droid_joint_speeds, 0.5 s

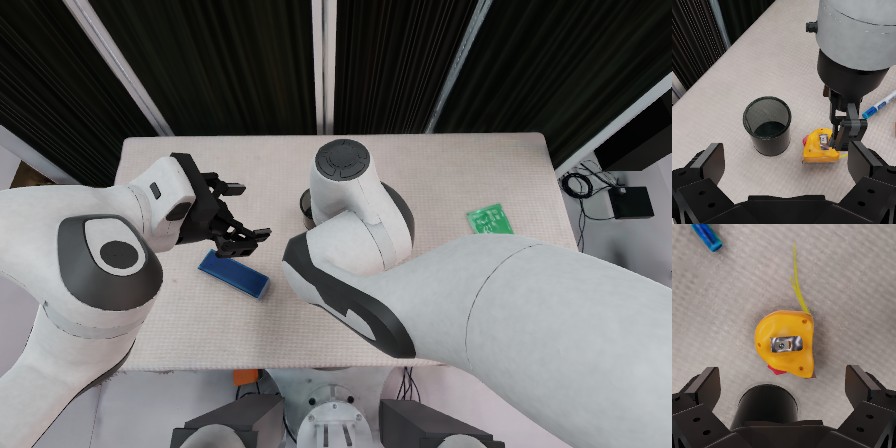R joints 27 9 5 -134 -1 143 134, 435 27 130, 0 0 -100, -56 83 0, 85. L joints -12 -32 13 -160 -54 144 52, 428 169 291, 40 -58 -71, -83 -56 -1, 85. Camera 199 35 847, 36 -1 -93, 4 -100 3

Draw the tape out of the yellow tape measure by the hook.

[0.00, -0.01, 0.00, -0.01, 0.00, 0.00, -0.01, 0.00, 0.00, 0.00, 0.00, 0.00, 0.00, 0.00, 0.00, 0.00]
